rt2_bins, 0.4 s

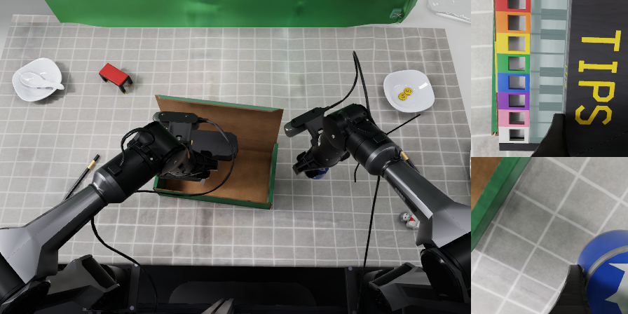R 257 -165 104, 2 2 -100, 50 -87 -1, 53. L 234 117 147, 18 -5 -98, -9 -100 3, 57. Camera 2 2 856, 34 2 -94, 2 -100 -2

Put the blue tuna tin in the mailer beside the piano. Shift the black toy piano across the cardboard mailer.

0 109 143 131 130 126 128 151 127 128 128 127 129 128 141
